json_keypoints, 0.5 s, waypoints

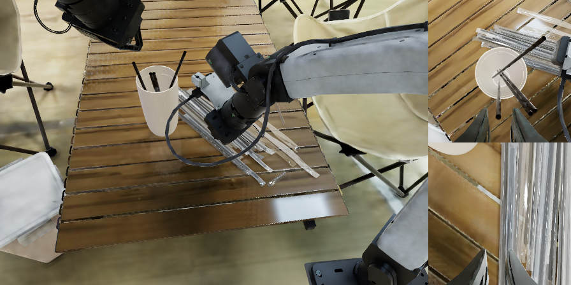R 306 -74 65, 32 27 -91, 64 -77 0, 17. L 344 77 264, 42 -29 -86, -56 -83 0, 19. Camera -88 -1 563, 59 -10 -80, -10 -99 5
{"right": {"points": [268.2, -105.8, 174.6, 294.3, -59.6, 65.4, 317.9, -88.1, 65.2]}, "left": {"points": [292.6, 111.3, 366.8, 332.5, 60.4, 263.9, 354.7, 92.8, 263.9]}}

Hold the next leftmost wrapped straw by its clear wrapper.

{"right": {"points": [265.5, -100.8, 169.9, 294.3, -55.9, 60.9, 316.4, -84.1, 61.0]}, "left": {"points": [128.3, 210.2, 342.5, 175.5, 116.3, 278.1, 217.0, 154.0, 277.9]}}
